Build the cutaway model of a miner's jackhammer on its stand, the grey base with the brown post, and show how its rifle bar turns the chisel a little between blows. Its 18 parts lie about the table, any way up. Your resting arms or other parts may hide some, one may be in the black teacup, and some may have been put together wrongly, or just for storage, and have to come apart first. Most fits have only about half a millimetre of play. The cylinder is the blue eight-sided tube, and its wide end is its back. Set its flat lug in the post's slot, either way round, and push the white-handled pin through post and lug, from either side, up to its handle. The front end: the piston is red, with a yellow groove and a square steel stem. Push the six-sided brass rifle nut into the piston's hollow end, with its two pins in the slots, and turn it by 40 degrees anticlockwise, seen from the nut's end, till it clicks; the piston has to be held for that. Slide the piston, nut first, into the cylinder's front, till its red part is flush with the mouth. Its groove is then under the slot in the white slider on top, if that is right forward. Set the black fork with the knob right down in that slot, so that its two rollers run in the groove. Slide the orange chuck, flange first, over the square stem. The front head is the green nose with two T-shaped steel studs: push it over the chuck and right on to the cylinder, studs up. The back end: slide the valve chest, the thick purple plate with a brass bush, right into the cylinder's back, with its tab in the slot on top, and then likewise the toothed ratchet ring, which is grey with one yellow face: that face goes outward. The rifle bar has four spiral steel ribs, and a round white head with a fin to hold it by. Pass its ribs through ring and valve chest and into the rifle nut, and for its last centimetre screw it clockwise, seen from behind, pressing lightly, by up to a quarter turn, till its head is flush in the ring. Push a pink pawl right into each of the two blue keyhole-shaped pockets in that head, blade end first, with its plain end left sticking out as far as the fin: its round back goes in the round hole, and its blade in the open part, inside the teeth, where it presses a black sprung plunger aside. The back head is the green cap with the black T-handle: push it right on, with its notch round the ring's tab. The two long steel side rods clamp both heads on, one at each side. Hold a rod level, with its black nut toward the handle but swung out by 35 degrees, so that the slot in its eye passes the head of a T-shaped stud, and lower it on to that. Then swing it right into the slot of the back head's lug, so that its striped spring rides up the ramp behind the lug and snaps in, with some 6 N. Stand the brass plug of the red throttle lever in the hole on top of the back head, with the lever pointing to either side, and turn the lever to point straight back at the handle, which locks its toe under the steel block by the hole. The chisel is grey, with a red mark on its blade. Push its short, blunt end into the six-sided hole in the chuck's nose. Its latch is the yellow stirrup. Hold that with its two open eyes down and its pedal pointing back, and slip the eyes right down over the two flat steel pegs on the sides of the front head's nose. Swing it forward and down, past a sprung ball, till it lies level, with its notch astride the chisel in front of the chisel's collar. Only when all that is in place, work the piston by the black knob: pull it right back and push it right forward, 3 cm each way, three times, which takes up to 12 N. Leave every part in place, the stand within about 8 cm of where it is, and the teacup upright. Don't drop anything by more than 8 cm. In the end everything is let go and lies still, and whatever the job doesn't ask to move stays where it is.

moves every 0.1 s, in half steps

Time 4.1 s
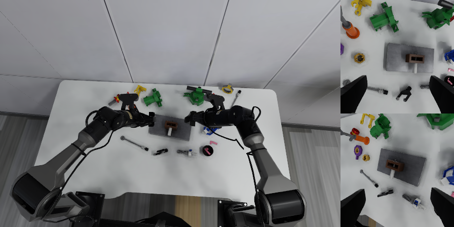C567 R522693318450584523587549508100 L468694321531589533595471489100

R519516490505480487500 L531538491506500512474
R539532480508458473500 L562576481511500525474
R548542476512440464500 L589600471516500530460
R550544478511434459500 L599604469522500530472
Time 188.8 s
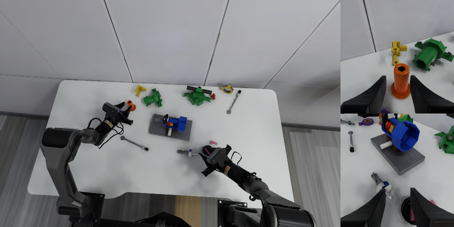C567 R532720293443557559571499570037 L441728352544536582588501453038

R497500497 L514520509
L514518509
L509516504
L511516505
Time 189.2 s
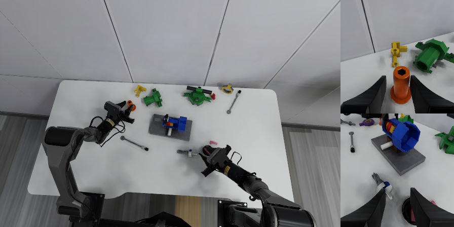C567 R532720293442557559571500570037 L442729354544536582588501453038

L511518507
L511516505
L508514500
L507512497
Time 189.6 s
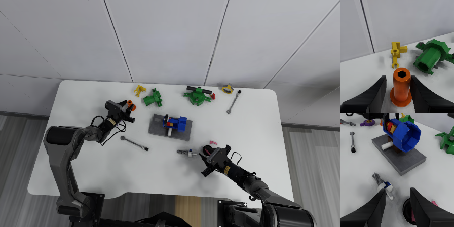C567 R531720293442557558571500571037 L443730356544537582588501453038

L507512497
L507512497
L507512495
L505512495
L505512495
L505512495
L505512495
L505512495
L505510495
L505508497
L502504498
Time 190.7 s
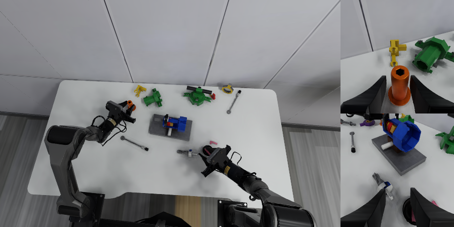C567 R531720293442557558571500571037 L444731355544537582588500452038

hold
hold
hold
L500500500500500500462
L500502500500500500462
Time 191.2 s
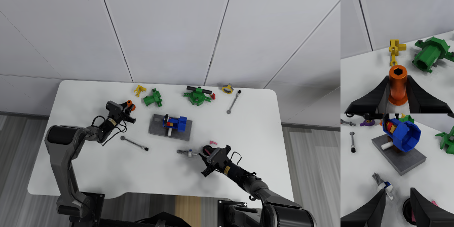C567 R531720293442557558571500571037 L444731355544537582588500452026

L500502500500498500475
L500500500500500500475
L500500500500500500475
hold
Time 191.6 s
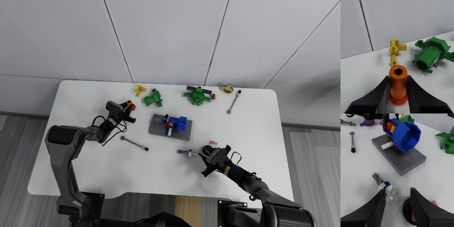C567 R531720293442557558571500571037 L444731355544537582588500453026

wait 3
L502474498497498497490
L502448498491494496490
L503448497474484486490
L505458495462474479490
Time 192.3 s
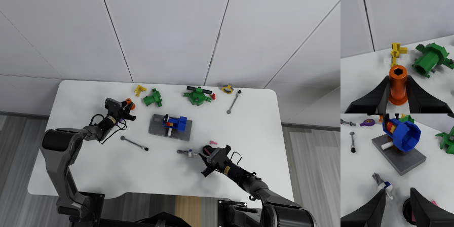C567 R531720293442557558571500571037 L444727355541544580591492458026

L502476492455464473490
L495482495453456473490
L487482495455452473490
L480482496457448474490
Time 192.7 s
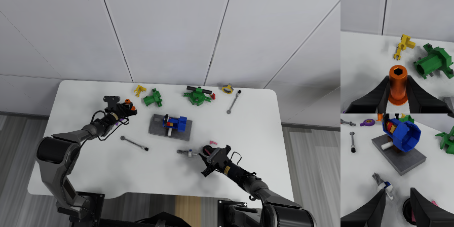C567 R531720293442557558571500571037 L443726353528562573595472486026

L477486493459448474490
L478488489459448474490
L483492484459448474490
L486492480459448472490
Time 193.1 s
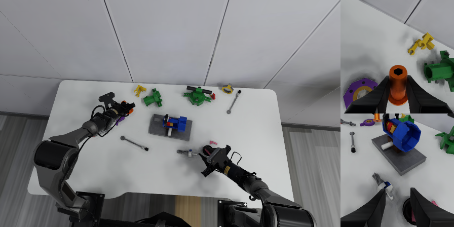C567 R531720293442557558571500571037 L439727350516577562589462524026

L495494476457452472490
L502496474458454470490
L513494470456458468490
L520496468455460465490
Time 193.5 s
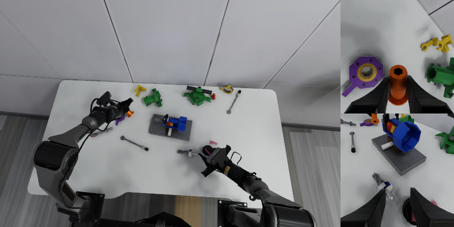C567 R531720293442557558571500571037 L440728345515588545573459555026

L526498465453460463490
L528504465451460462490
L529506463449462462490
L531506464449462462490
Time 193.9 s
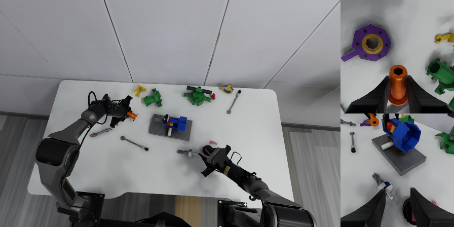C567 R531720293442557558571500571037 L444729340525594524549466580026

L528504467449462464490
L527504469449462464490
L523508472448462466490
L518510475448462466490
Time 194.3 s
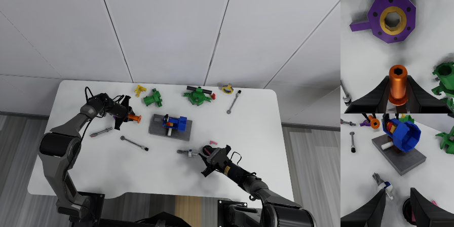C567 R531720293442557558571500571037 L448731336539592506524484596026

L513528480457468474490
L511542486466476480490
L508532492480486487490
L505512495492494492490
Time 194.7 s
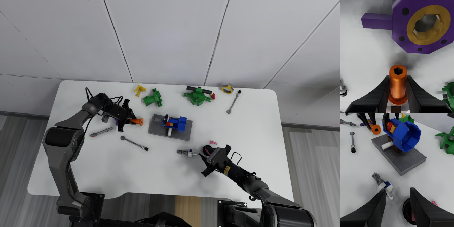C567 R531720293442557558571500571037 L450737333547588496511499599026

L502496498
L500492498
L500494498
L498494498
L498494498
L498494498
L500494498
L500494498
L501494496
L501494496
L501494496
L500494498
L501494496
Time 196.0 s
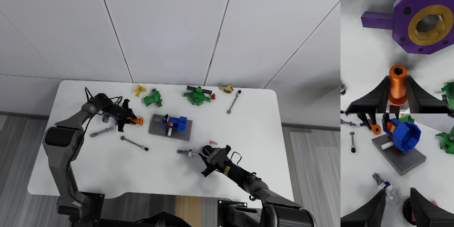C567 R531720293442557558571500571037 L450737333548587496509500600026

L500494498
L500496498
L500496498
L500496498
L498496498
L498496498
L500496498
L500496498
L500496498
L500496498
L500496498
hold
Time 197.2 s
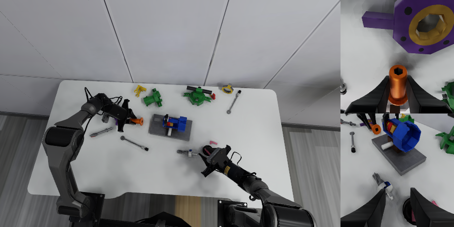C567 R531720293442557558571500571037 L450737333549587495510500600026

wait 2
L500504500
L498510500500500502490
L498512500
L498514500
L498518500
L498522502
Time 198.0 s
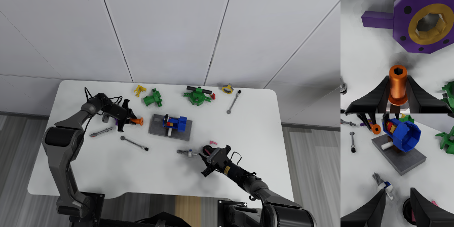C567 R531720293442557558571500571037 L450737333549587495510500599026

L498524502
L498524502
L500500500500500500490
hold
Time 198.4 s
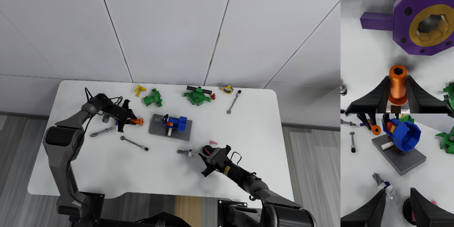C567 R531720293442557558571500571037 L450738333549587495511500599026

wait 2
L500502500500500500521
L500502500500500500521
L500502500500500500517
hold
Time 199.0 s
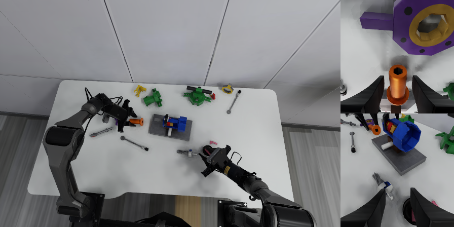C567 R531720293442557558571500571037 L450738333549587495511500599045

hold
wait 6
L476458497504506501500
L454414496508512502500
L453398483520532504500
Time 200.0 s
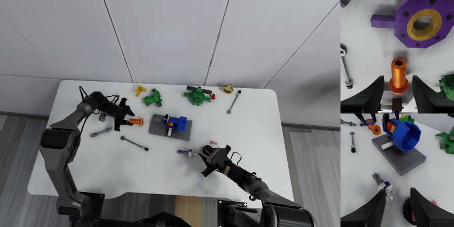C567 R531720293442557558571500571037 L447730333550587495513497599045

L461406473531548507500
L479430467539560509500
L491450459539564511500
L501470459537566510500
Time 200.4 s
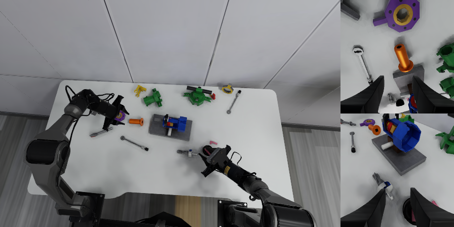C567 R531720293442557558571500571037 L443718329547588499542479588045

L509478461536566512500
L514486464536568512500
L515488469538566513500
L516494473538566513500
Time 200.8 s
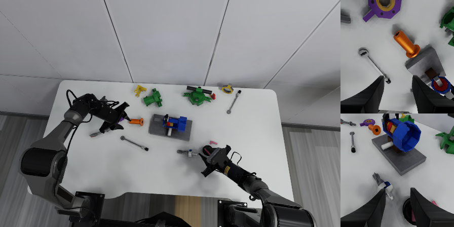C567 R531720293442557558571500571037 L445715322543590499571467562045

L515496477540566513500
L517500479540566513500
L519500480540566513500
L518502482540566515500
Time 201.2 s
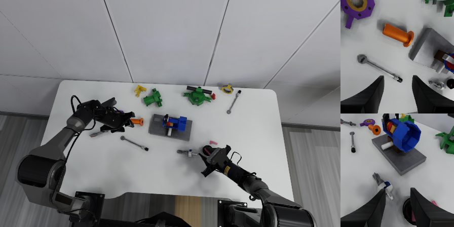C567 R531720293442557558571500571037 L448714318539592502588462530045

L518502484538566515500
L517504487538566513500
L517504489538566513500
L516506493538568513500
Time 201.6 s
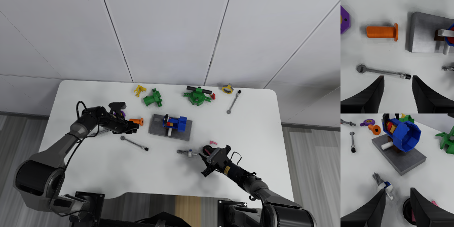C567 R531720293442557558571500571037 L452715314535593506593466485045

L515506497538568513500
L512506501538568513505
L512506503538568513505
L510508508538568515500
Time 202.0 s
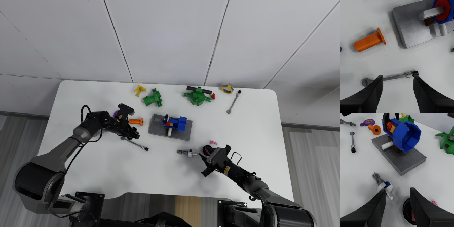C567 R531720293442557558571500571037 L454716313534594510581477446049

L508508512538568515500
L506510520538568515500
L503512523538568515500
L499516531537566517500
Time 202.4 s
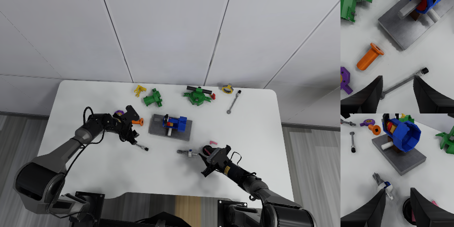C567 R531720293442557558571500571037 L455717315533593516556494417049

L494522534535566518500
L488530544534566520500
L482532553534568520500
L470534571534566520500
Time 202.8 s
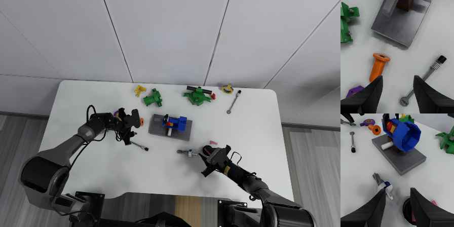C567 R531720293442557558571500571037 L453721319531593518525511404049

L460534585534566520500
L473522566526542514500
L487512540515522507500
L498502520508504502500
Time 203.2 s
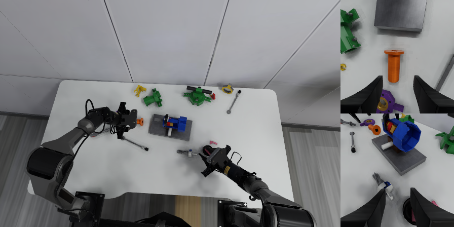C567 R531720293442557558571500571037 L448726328529593522495524403049

L503500513
L504500511
L504500511
L504500509
L504500509
L504500509
L502500509
